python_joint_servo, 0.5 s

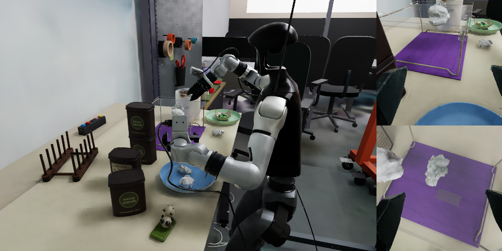R joints -56 -74 12 -4 90 76 -8, 352 -185 191, 68 32 -66, 43 -90 1, 85. L joints -17 43 8 -8 -34 18 -68, 286 108 140, 33 -93 -16, -94 -33 0, 85. Camera -10 859 506, 31 -87 -38, -94 -34 0
right.servo_j([-0.985, -1.294, 0.204, -0.075, 1.577, 1.322, -0.143])
right.gripper.move(0.085)
left.servo_j([-0.303, 0.755, 0.144, -0.135, -0.600, 0.316, -1.181])
left.gripper.move(0.085)

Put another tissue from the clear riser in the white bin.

right.servo_j([-1.048, -1.249, 0.263, -0.046, 1.598, 1.331, -0.178])
